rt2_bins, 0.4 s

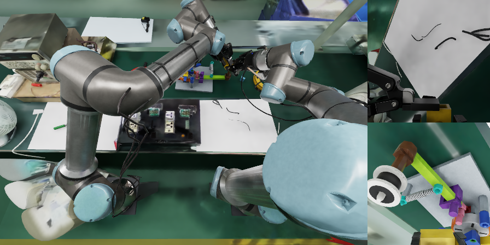R 603 -228 223, 55 44 -71, -75 63 -20, 36. L 614 -215 226, -36 -64 -67, 55 44 -71, 36. Camera 76 1 753, 38 0 -93, 1 -100 0

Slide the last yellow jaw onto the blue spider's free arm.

0 128 128 128 128 128 128 255 127 126 126 128 128 128 159
